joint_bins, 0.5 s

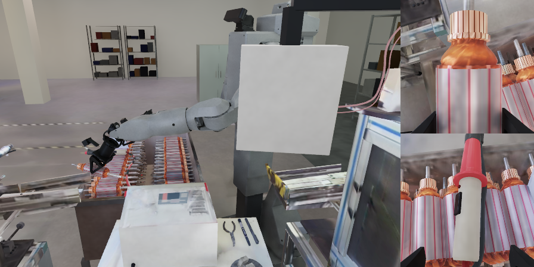R joints -10 -5 2 91 -29 -50 -33, 687 -284 164, 69 -22 -69, -32 -95 -2, 67. L joints 63 21 -76 -52 64 44 -4, 846 80 193, 53 -18 -83, -47 -87 -12, 47. Camera 765 1237 747, -32 -88 -34, -94 34 0

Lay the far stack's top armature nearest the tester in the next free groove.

128 128 128 128 128 128 128 193 142 149 88 82 96 112 173 6
